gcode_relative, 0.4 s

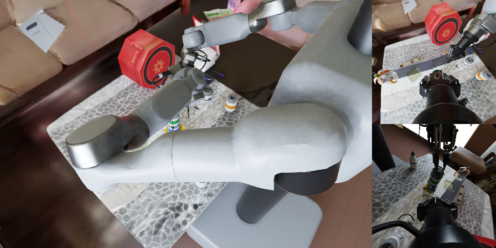R 509 -93 135, -15 62 -77, 82 52 26, 3. L 461 -14 218, 43 -20 -88, -42 -91 0, 38. Camera 28 449 992, 36 -46 -82, -79 -62 0

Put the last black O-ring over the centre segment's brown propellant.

T1 G91 G1 X0.0 Y0.0 Z0.0 A0.0 B0.0 C0.0 S2.0
T2 G91 G1 X1.1 Y-1.2 Z-3.8 A0.0 B0.0 C0.0 S0.0
